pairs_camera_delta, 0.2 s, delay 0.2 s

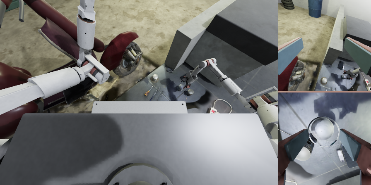R 442 -77 949, 0 37 93, -14 -92 37, 61. L 59 -494 392, 57 -48 67, 81 44 -37, 78. Base. Camera 947, 0 -37 -93

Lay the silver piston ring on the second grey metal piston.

R: position x=-1 y=+1 z=+6 grip=-11 | L: position x=+0 y=+0 z=+0 | base forward=+0 left=+0 turn_left=+0.0
